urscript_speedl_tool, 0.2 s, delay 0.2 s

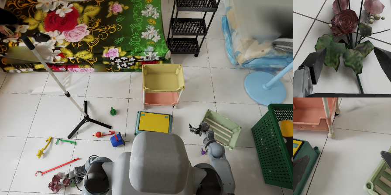R 396 1294 455, -17 57 80, 98 0 20, 101. L -501 1469 85, -63 75 -21, -32 -1 95, 70. Camera 1535, 2 89 45, 100 -2 0

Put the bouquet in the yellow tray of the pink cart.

speedl(in_tool([0.000, 0.000, 0.000, 0.00, 0.00, 0.00]), a=5) # right
rq_move(0) # right
speedl(in_tool([0.001, 0.005, 0.034, -0.01, 0.01, 0.02]), a=5) # left
rq_move(80) # left
